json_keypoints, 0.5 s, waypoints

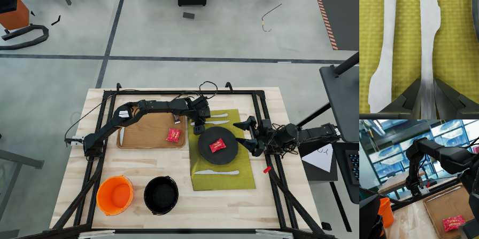R 15 -224 236, 16 98 15, 92 -10 -37, 80. L 165 -118 15, 2 -54 -84, -100 -4 0, 11. Camera -254 5 919, 44 1 -90, -1 -100 -2
{"right": {"points": [-4.8, -341.5, 218.9, -31.2, -219.3, 254.6, 61.1, -229.4, 217.9]}, "left": {"points": [162.1, -52.8, 116.4, 149.5, -118.3, 15.4, 180.7, -117.0, 15.5]}}

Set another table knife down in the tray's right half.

{"right": {"points": [-4.8, -341.4, 218.8, -31.3, -219.3, 254.5, 61.0, -229.4, 217.9]}, "left": {"points": [162.6, -52.2, 147.7, 155.5, -117.4, 46.7, 175.5, -116.6, 46.8]}}
